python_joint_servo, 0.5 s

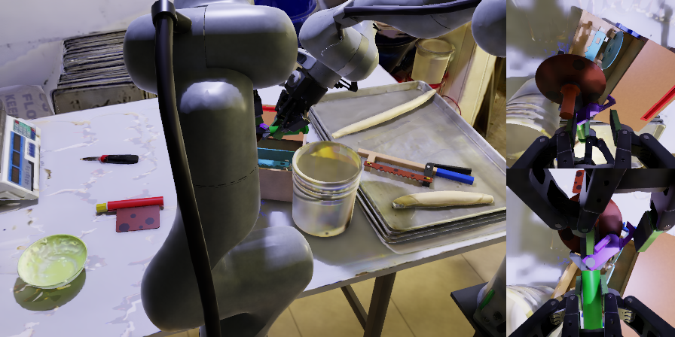R joints 29 15 -4 -119 56 138 -108, 536 47 191, 1 61 -80, 100 2 3, 25. L joints 4 9 -22 -117 -9 131 -101, 562 98 232, 3 -19 -98, 100 1 3, 48. Camera -482 407 966, 74 -22 -64, -29 -96 -1
right.servo_j([0.513, 0.270, -0.078, -2.080, 0.978, 2.412, -1.879])
right.gripper.move(0.025)
left.servo_j([0.075, 0.165, -0.383, -2.048, -0.156, 2.285, -1.764])
left.gripper.move(0.048)

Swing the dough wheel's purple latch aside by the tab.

right.servo_j([0.508, 0.267, -0.074, -2.083, 0.977, 2.414, -1.883])
right.gripper.move(0.000)
left.servo_j([0.071, 0.086, -0.391, -2.132, -0.193, 2.300, -1.755])
